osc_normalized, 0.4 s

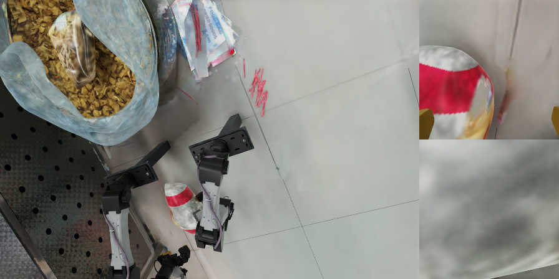R -342 123 70, -7 85 -53, 100 6 -4, 94. L -466 283 190, -3 -3 -100, -13 99 -2, 93. Camera 256 -500 1303, -22 33 -92, -40 -89 -23

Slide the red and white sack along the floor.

[0.056, 0.265, 0.039, 0.011, 0.027, 0.137, -1.00, 0.000, 0.000, 0.000, 0.000, 0.000, 0.000, -1.00]
